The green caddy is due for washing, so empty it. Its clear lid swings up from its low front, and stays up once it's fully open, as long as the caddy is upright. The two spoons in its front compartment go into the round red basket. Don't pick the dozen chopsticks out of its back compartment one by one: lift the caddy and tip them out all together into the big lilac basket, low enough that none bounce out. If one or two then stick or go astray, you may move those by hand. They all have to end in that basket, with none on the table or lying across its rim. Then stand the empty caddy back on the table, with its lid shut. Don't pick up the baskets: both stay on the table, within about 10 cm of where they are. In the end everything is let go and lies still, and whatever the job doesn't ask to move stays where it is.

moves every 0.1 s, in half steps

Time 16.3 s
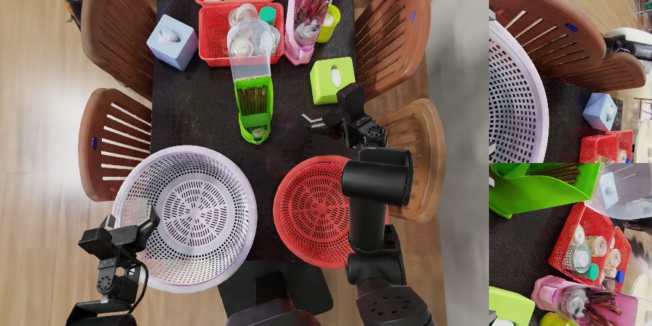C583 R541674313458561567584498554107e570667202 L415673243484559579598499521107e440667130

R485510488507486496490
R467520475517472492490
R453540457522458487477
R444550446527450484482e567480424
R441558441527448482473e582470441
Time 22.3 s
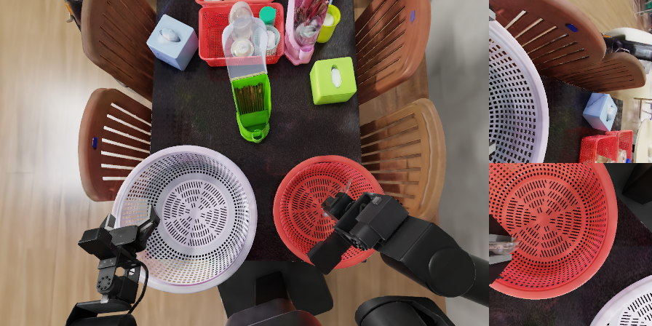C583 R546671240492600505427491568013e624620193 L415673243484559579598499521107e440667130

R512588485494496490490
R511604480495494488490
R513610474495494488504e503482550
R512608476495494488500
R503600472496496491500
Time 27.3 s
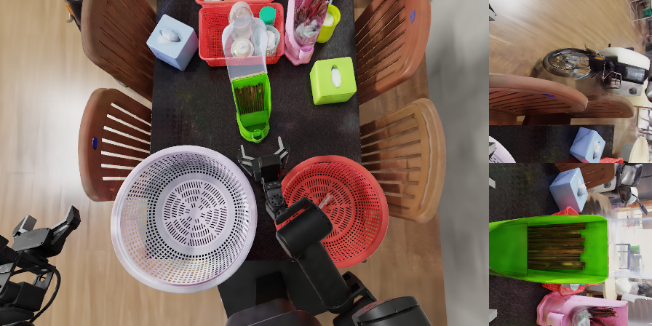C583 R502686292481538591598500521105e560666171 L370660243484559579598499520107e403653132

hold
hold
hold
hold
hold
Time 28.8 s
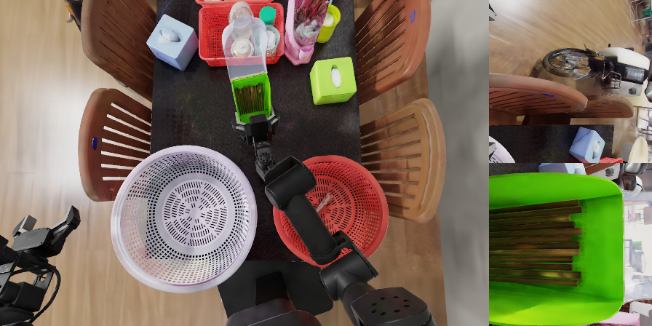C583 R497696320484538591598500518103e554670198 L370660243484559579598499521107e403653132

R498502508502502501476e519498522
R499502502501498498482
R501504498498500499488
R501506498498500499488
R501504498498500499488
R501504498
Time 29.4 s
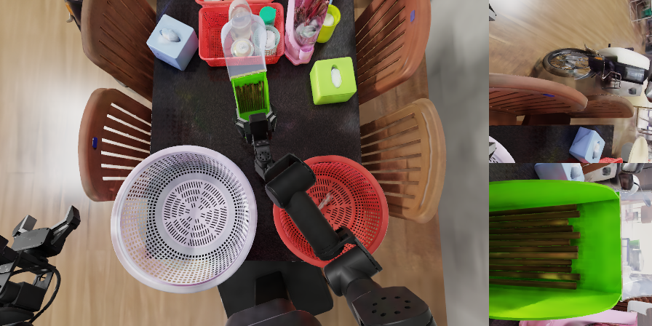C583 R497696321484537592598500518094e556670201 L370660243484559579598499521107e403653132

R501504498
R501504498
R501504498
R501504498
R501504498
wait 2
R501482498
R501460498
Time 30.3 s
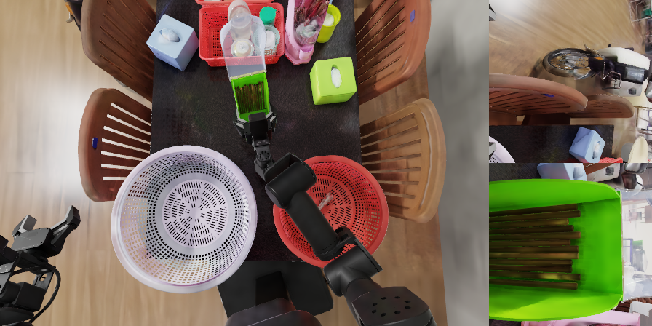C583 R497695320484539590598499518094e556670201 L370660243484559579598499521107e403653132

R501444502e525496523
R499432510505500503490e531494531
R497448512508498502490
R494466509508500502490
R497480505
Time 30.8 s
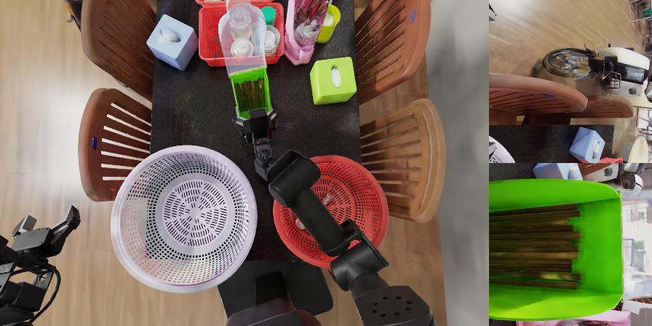C583 R497689320484540590598499518094e560669204 L370660243484559579598499521107e403653132

R498480508
R498480508
R498480508
R498484506
R499488504
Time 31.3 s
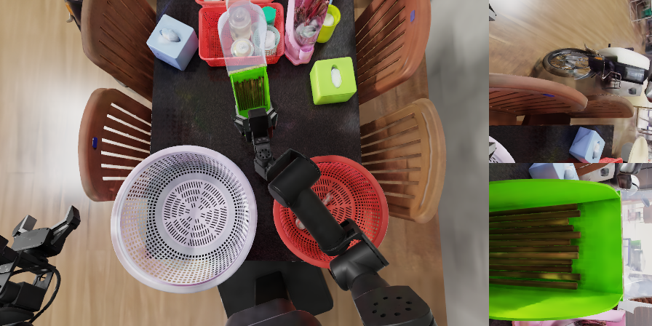C583 R497687321484538591598500518094e560669204 L370660243484559579598499521107e403653132

R499494502
hold
hold
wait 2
R488488489505490489490
R475478477510482478490
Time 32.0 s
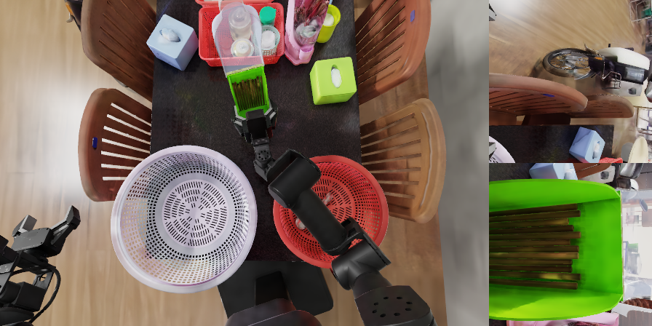C583 R496685319482536591597494521094e562668206 L370660243484559579598499521107e403653132

R456466464513470464490
R442458454516462453490e555478560
R436450450521458450490e552470571
R437452449523458450490
R437462449525456453490
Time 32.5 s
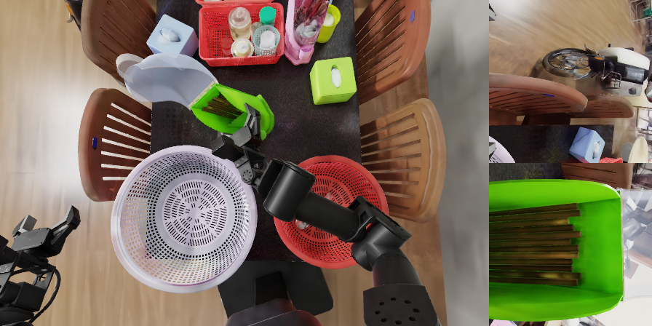C583 R481675307466532588573451547094e572662220 L370660243484558579598499521107e403653132

R439466449527454453490
R442476452528454456490
R440482451529454458490
R446492453529452458490
R447494455531450460490
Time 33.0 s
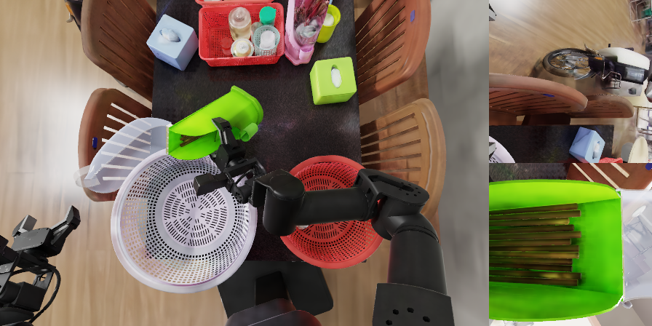C583 R466671294441529576525418551094e578648240 L370660243484558579598499521107e403653132

R449498458532450463490
R449504458532450465490
R450508460532450465490
R453512465532452465490
R455510468533452467490e481448541
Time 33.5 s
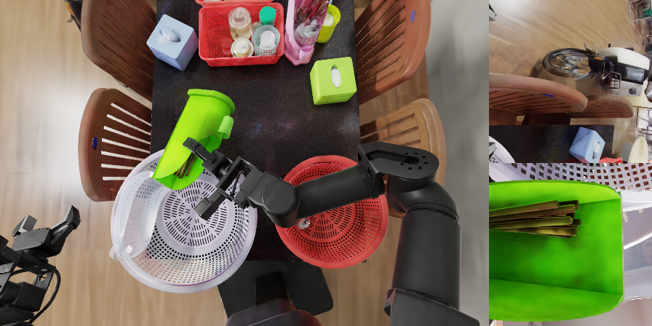C583 R452673281420534551477406527094e576632255 L370660243484558579598499521107e403653132

R455510468531452469490e478452536
R465508476523464475490
R474502489519476482490
R488500499510488492490
R497498505
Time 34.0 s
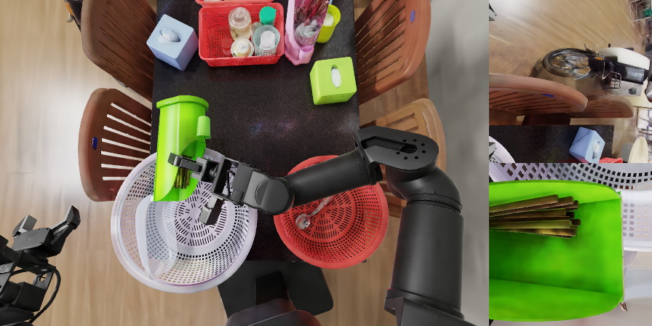C583 R445675275415540534458409504094e572624260 L370660243484558579598499521107e403653132

R501498511
R501500511
R501500511
R500498506
R501498504
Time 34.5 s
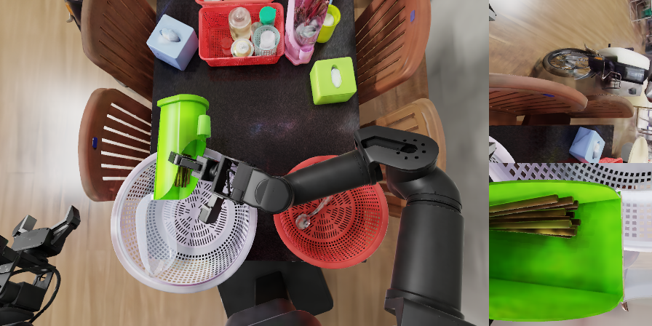C583 R446675276416540535458409504094e572624260 L370660243484558579598499521107e403653132

hold
hold
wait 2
R502504499517502498490
R505510495533502498490
R502520476538500497490
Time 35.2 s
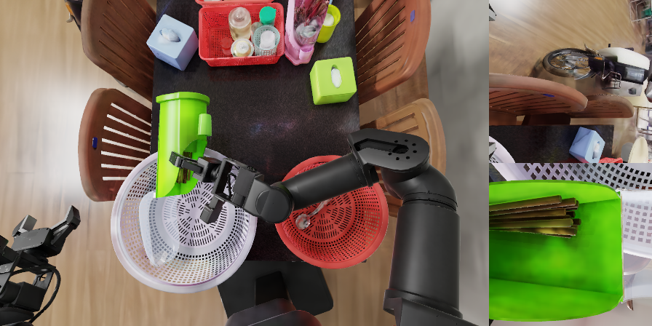C583 R446674277416533544458410489094e569625261 L370660243484558579598499521107e403653132

R501524473540500496490
R502520469541500494490
R500512467541500492490
R498490460541500492490
R498470460541500492490e448502503
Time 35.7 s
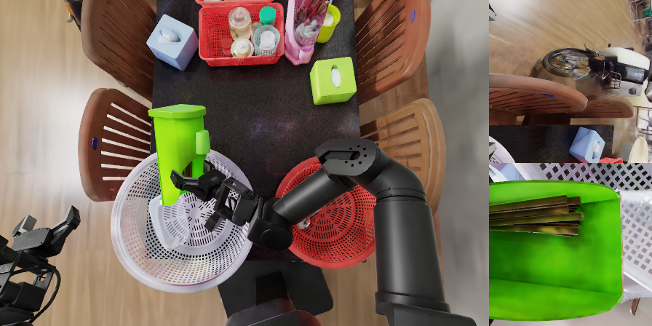C583 R446674269418518555454423457094e557628261 L370660243484558579598499521107e403653132

R496458458537500493490e456496503
R499456463533504494490
R498472477517500498490
R498494493
R503480513
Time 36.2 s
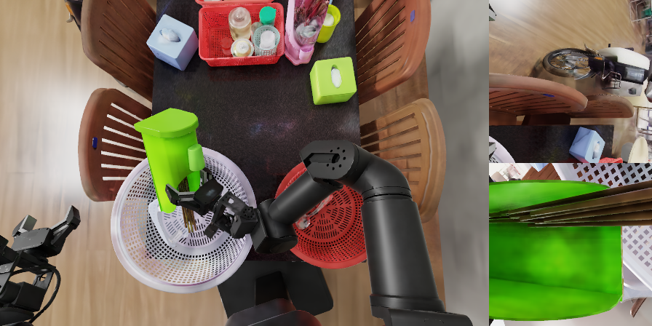C583 R446666264419511558451433444094e551626262 L370660243484558579598499521107e403653132

R502458523
R500444531e532468512
R498442531e534468511
R502444533
R501446529
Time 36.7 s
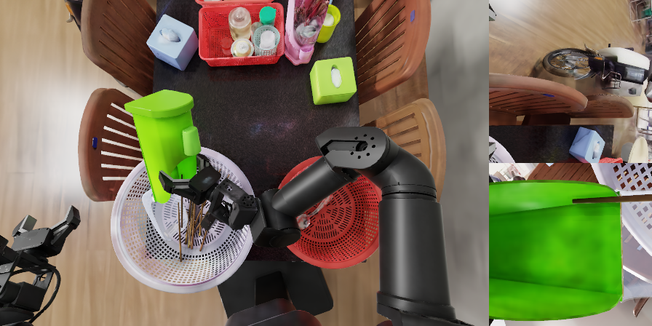C583 R446654272419511558451433444094e557618265 L370660243484558579598499521107e403653132

R500468515
R501488504
R501502498
hold
hold
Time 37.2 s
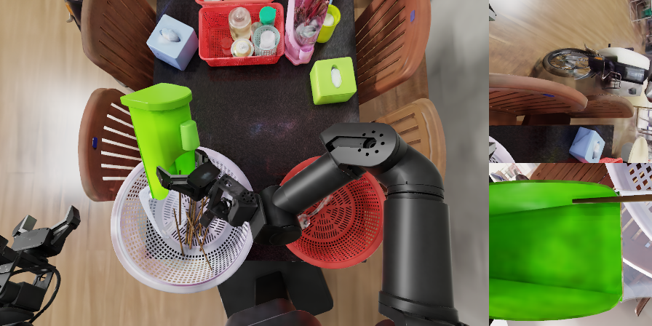C583 R446651273419510558451433444094e558615266 L370660243484558579598499521107e403653132

hold
hold
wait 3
R486478476516496494490
R469456453530492487490
R450434429542484482490
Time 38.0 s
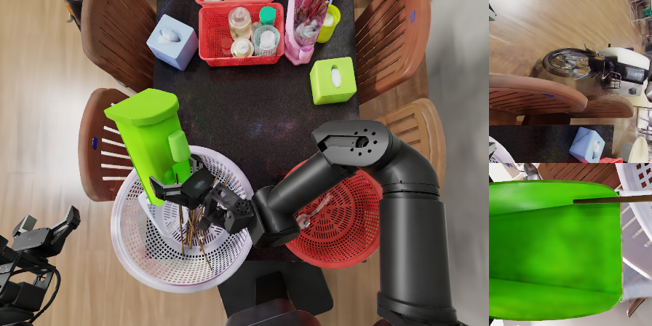C583 R443646267418508557449445434094e553611267 L370660243484558579598499521107e403653132

R448426422549484480490
R452430430543484484490
R459442442535486486490e463450501
R479464470520494493490e485476500
R492480490
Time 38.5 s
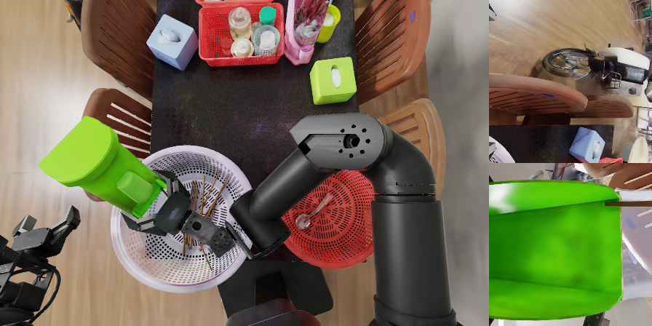C583 R434634254414504550451473417094e543599268 L370660243484558579598499521107e403653132

hold
hold
hold
hold
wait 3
R496504532489502501490
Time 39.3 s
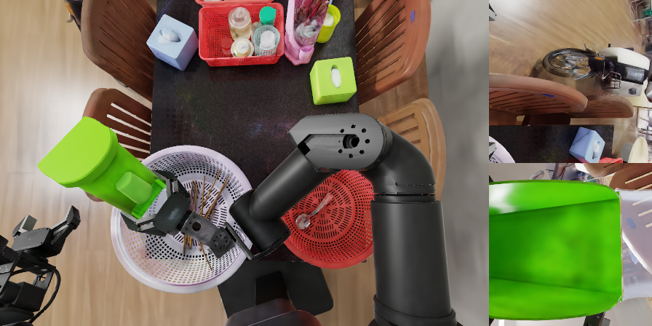C583 R433634254413504550451472417094e544599268 L370660243484558579598499521107e403653132

R494510564481502501490
R493512606472506503490
R491514624466508504490
R493510630466510504490
R492512628464508503490e544516499
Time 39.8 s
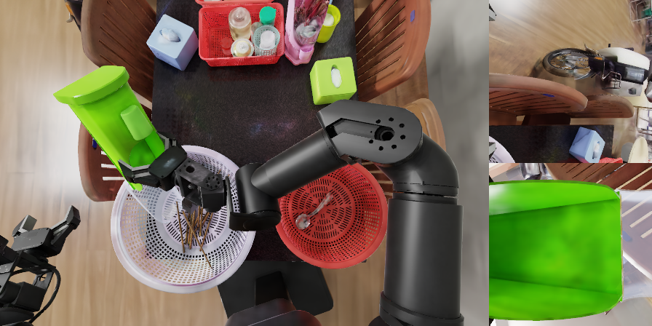C583 R430638281415518550449450430094e553598269 L370660243484558579598499521107e403653132

R506512630460510504490e546518497
R520514631455514505490
R549518622450520503490
R573520616443524504490
R583524604441530512490
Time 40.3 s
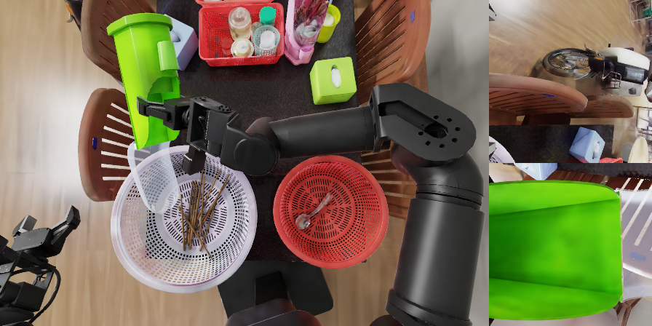C583 R441644311422539549443424470094e565601268 L370660243484558579598499521107e403653132

R583524594444536518490
R572536566448542526490
R563536551454548534490
R549542525457550537490e520578478
R546542514461552538490e510584476
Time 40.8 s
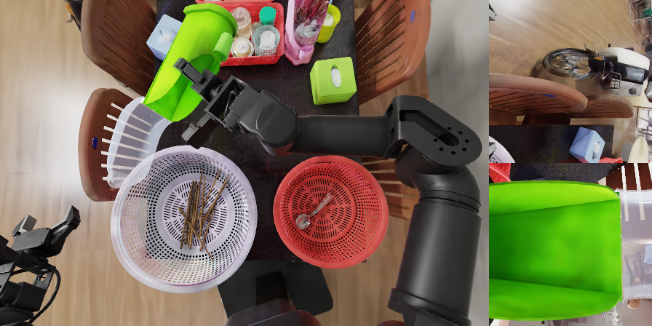C583 R458652326434542562467409526094e572613264 L370660243484558579598499521107e403653132

R540546504462552542490
R535544501464552542490
R533544498466550543490
R533546500468550545490
R537552501467548549490
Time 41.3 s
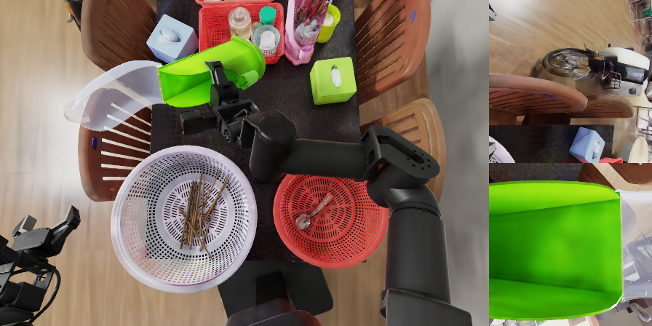C583 R467662328451540577523420556094e570635254 L370660243484558579598499521107e403653132

R539556502466546553490
R546562508467544556490
R546564508468542558490
R548566506470540558490
R546568506472538561490e479574399
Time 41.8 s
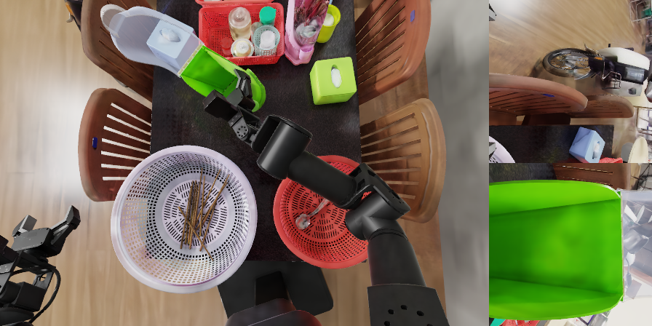C583 R478675331461538583576463553094e566656235 L370660243484558579598499521107e403653132

R544570505474534559490e475560405
R543574503477532558490
R532578502484522539490
R517580498490514522490
R505562495494506509490
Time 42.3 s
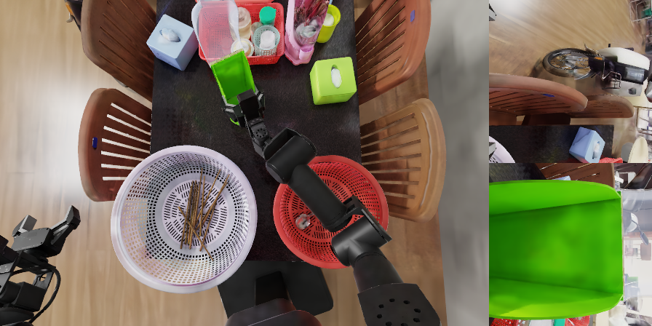C583 R485693332464537586592500538094e560665220 L370660243484558579598499521107e403653132

R500542494e507498504
R499516498500500500514e512494509
R496506499500498500513
R497504497500498500508
R499504498
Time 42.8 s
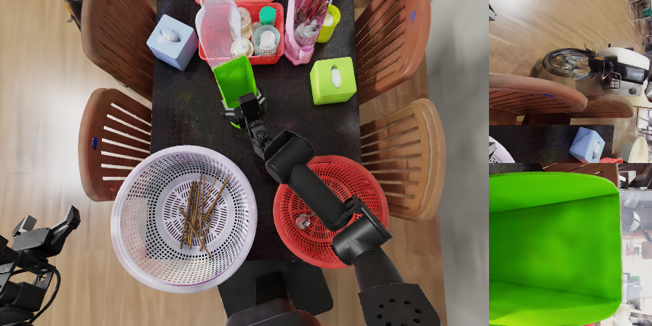C583 R485696332464537586592501538106e561665220 L370660243484558579598499521107e403653132

R499506496
R499504496
R499504498
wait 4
R511488472
R523476444
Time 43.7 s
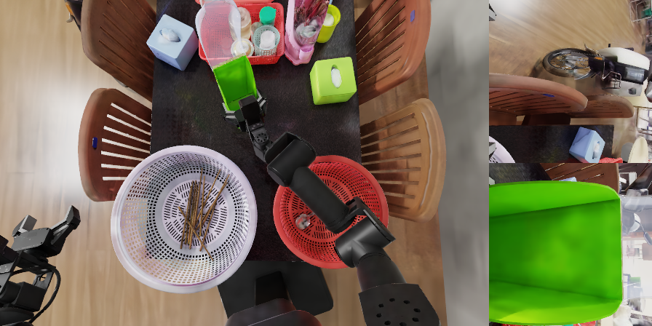C583 R486695328464537586592500539106e564665219 L370660243484558579598499521107e403653132

R534462426501498496500
R536452418500496494500
R534420426501488473500
R529392435499480454500
R517360465505472450500
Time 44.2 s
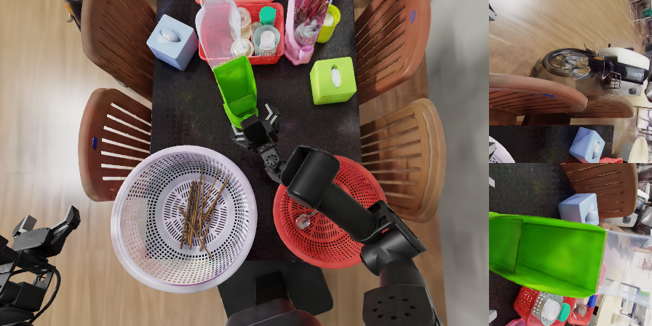C583 R494679309465549580584480550106e577660219 L370660243484558579598499521107e403653132

R508352486505468448500
R494350523507466448487
R478346554506462452487
R474354578506462454479
R483358597503462447486e508228661
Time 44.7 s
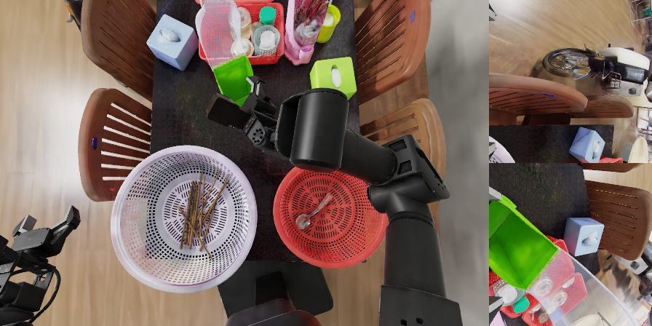C583 R489651314463565567549452573087e574633253 L370660243484558579598499521107e403653132

R483344607506462444480e489208615
R481342607505458441487e472200567
R484338611505458439481e454210525
R490330617506456436487e436236494
R500344605507462440486e431290478
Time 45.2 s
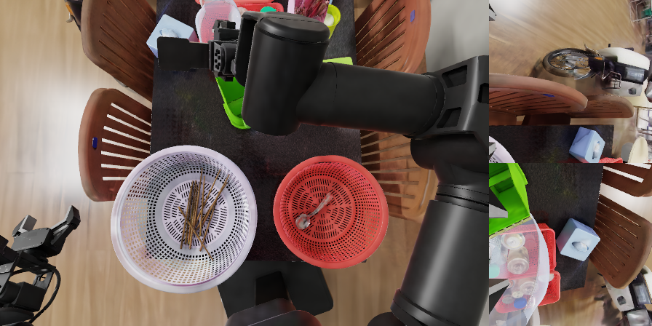C583 R479626330467577554505444583060e567585267 L370660243484558579598499521107e403653132

R509360593508468446492e431342472
R518402565510484463495e457404476
R517452531508500486500
R503494505
hold
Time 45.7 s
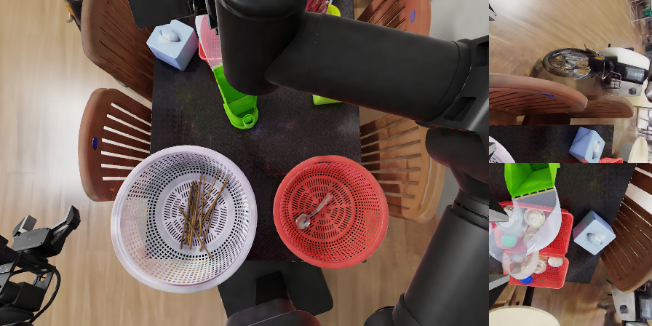C583 R481612340478581554486443581054e559567264 L370660243484558579598499521107e403653132

R498496499
R498496499
R498496499
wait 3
R494524517
R487548536
